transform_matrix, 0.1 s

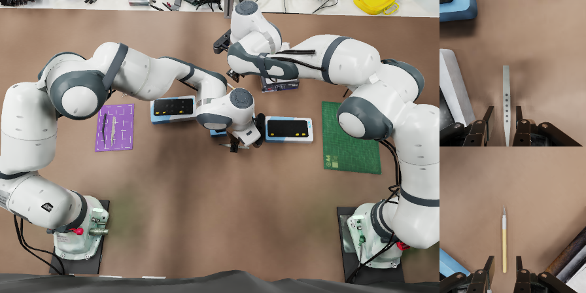R 552 -36 105, 0 -1 -100, 75 -66 1, 30. L 292 -23 24, 0 1 -100, -99 11 1, 30. Camera -150 25 1118, 36 1 -93, 3 -100 0
right matrix: 0.659 0.752 0.002 0.552 0.752 -0.659 -0.008 -0.036 -0.004 0.007 -1.000 0.105; gripper: 0.030
left matrix: -0.105 -0.994 -0.005 0.292 -0.994 0.105 0.008 -0.023 -0.008 0.006 -1.000 0.024; gripper: 0.030

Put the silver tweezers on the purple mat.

left matrix: -0.099 -0.995 -0.005 0.293 -0.995 0.099 0.003 -0.028 -0.003 0.005 -1.000 0.010
